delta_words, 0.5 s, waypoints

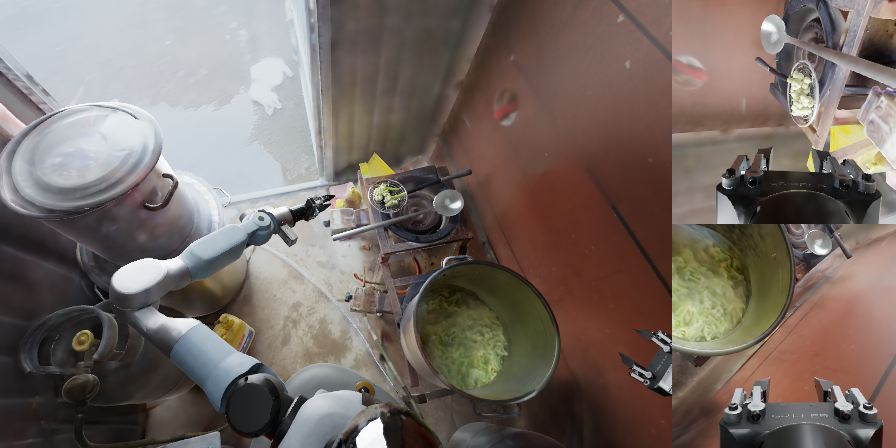R 572 681 78, 21 85 48, 43 -52 74, 50. L -18 999 586, 73 39 56, -34 92 -21, 43. Camera 1155, 0 90 44, 100 0 0

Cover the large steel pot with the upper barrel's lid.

R right 0 open 1 L left 150 up 113 near 84 tipaway 3 ccw 17 tipright 5 open 1
